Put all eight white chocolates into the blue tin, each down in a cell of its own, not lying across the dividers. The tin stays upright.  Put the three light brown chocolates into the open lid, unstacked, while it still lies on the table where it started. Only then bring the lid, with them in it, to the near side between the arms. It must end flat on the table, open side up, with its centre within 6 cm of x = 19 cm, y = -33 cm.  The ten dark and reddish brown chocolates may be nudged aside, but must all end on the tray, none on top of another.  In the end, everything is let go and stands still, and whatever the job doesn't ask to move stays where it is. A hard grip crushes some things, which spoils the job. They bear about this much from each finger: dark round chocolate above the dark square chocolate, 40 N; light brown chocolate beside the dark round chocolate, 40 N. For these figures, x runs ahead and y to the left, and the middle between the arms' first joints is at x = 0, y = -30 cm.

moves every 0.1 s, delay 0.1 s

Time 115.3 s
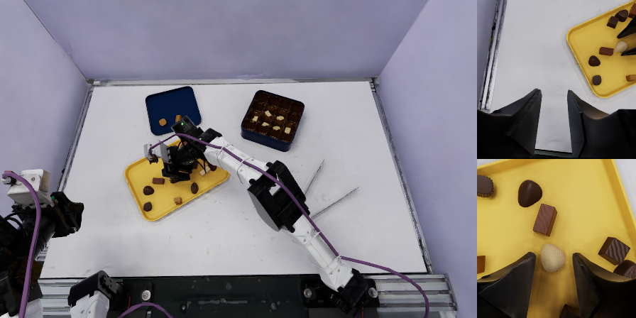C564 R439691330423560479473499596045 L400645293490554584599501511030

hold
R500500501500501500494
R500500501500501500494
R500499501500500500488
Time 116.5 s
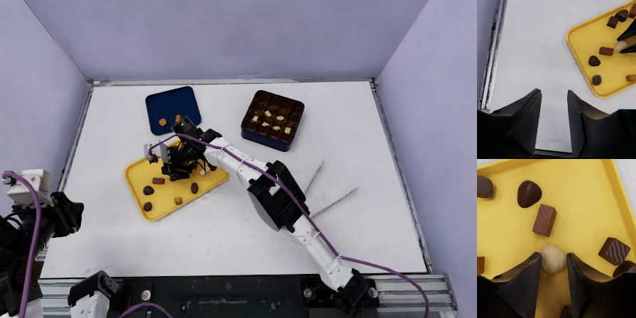C564 R439692330423560479474500596030 L400645293490554584599501511030

R500498500
R500499501
hold
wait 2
R499491501502500501500
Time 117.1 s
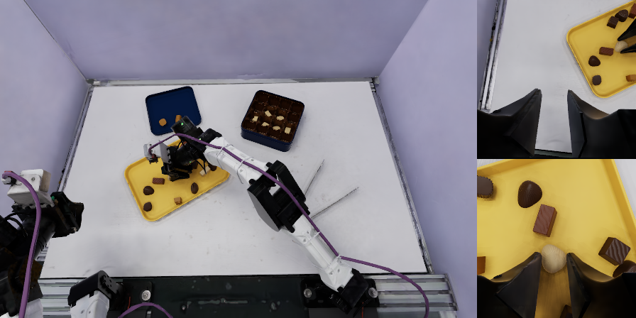C564 R439691330423560479474500596030 L400645293490554584599501511030

R499482502503500502500
R497460504506500505500
R496439505509500508500
R505424515511502510500
R513410526512504512500
R534414544511508511500
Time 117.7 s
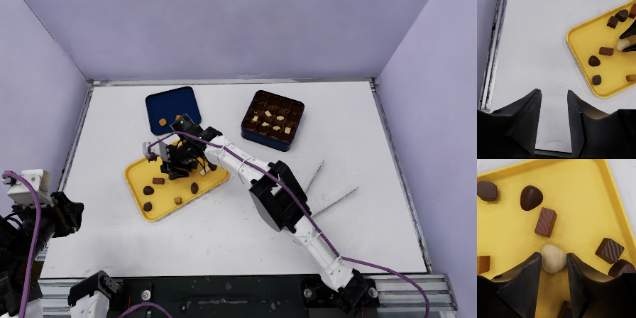C564 R439686331422559480474497596030 L400645293490554584599501511030

R554429559508512508500
R573450568505514504500
R581464567502515502500
R582470556501513501500
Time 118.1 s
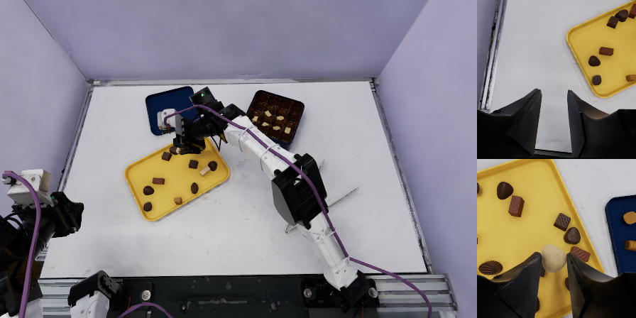C564 R453671348417555494487491599030 L400645293490554584599501511030

R579469546501511502500
R579466540502510502500
R581465537502510503500
R586465533502511502500
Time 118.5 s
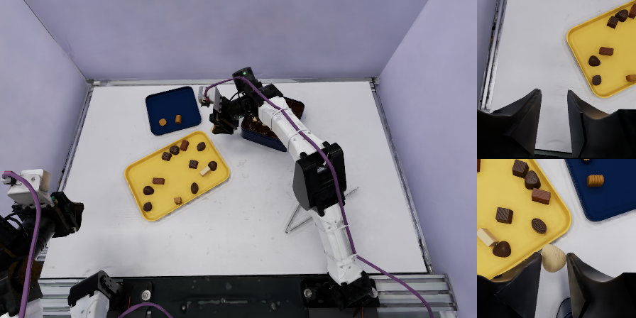C564 R479670366418558506503495600030 L400645293490554584599501511030

R588467529501511502500
R590469522501511502500
R589469518501511502500
R589475511500511502500
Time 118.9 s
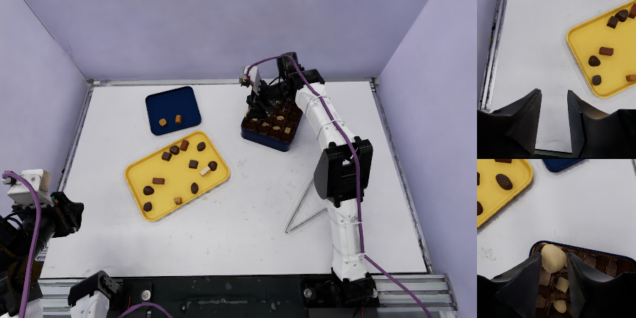C564 R507667378421558517519497598030 L400645293490554584599501511030

R588476508500511502500
R575484503500509501500
R563492500500507501500
R536507497500503500500
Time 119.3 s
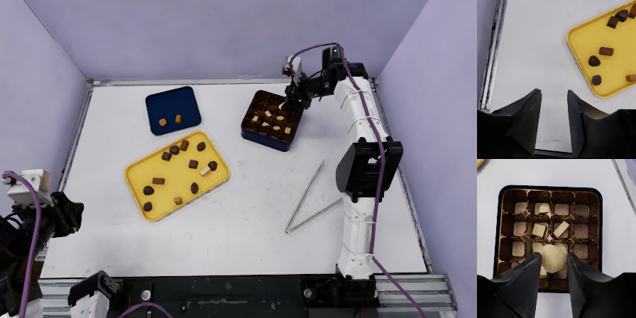C564 R535665384424559528534499594030 L400645293490554584599501511030

R515518496500501500500
R499522495
R495519498501498499500
R495501503505498499500
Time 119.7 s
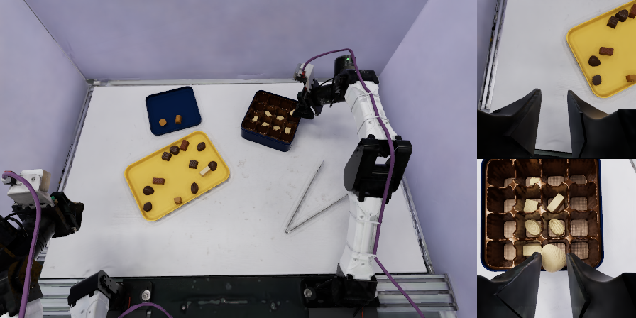C564 R542673382426561527537504593030 L400645293490554584599501511030

R496494504506498499500
R497495502505498499500
R498495500504499499500
R499495500503499500500
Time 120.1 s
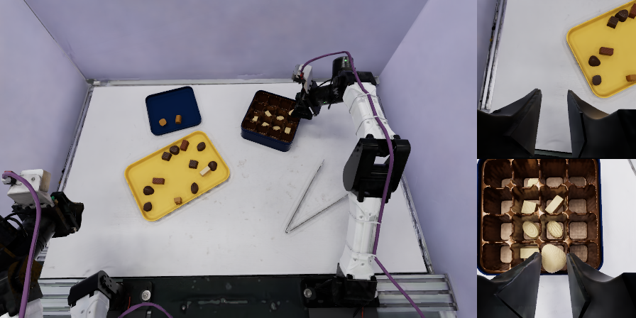C564 R542674383426561528537502593030 L400645293490554584599501511030

R499496499503499500500
R499493499503499499500
R499491499503499500500
R499488500503499500500
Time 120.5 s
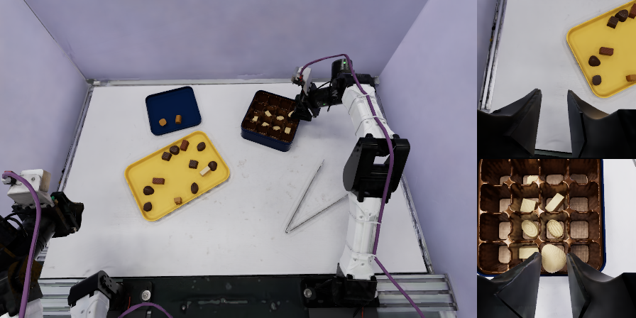C564 R542676383426561528536502593030 L400645293490554584599501511030

R499487501503499500500
R499490501
R499495500
hold
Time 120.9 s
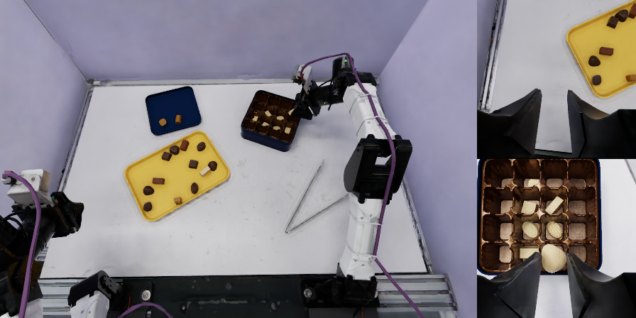C564 R541673383426560529536499593030 L400645293490554584599501511030

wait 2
R500504500
R500510500
R500516499
R500521499
